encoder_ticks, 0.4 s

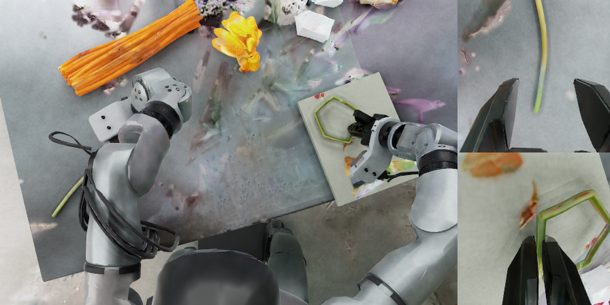R joints -83 -61 109 47 -38 -46 -12, 320 -232 30, 27 35 -90, 31 85 43, 3. L joints -111 20 -145 42 107 -58 58, 293 190 62, -23 37 -90, 86 51 -1, 46. Camera 151 1 871, 13 1 -99, 4 -100 -1
1098,1359,3288,2579,1611,1527,1911,3,790,2273,398,2520,3264,1385,2706,46

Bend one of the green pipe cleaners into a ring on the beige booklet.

1083,1326,3284,2542,1618,1521,1931,24,789,2277,400,2512,3259,1384,2694,47
